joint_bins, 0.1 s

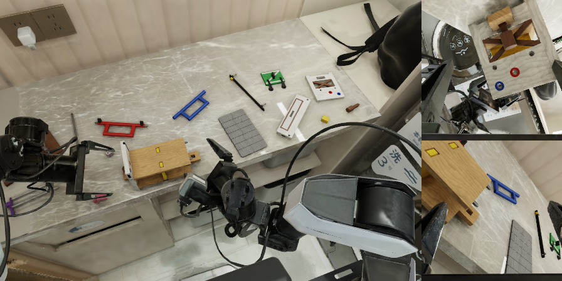R joints 50 116 -35 -73 -36 -41, 365 -56 106, 95 24 -20, 31 -65 69, 100. L joints -9 129 -109 54 -45 -77, 417 155 80, 2 -73 -68, 90 -29 33, 100. Camera 81 10 675, 49 -16 -85, -31 -95 0

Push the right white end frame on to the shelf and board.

121 124 132 130 133 131 255 128 126 130 127 128 136 254
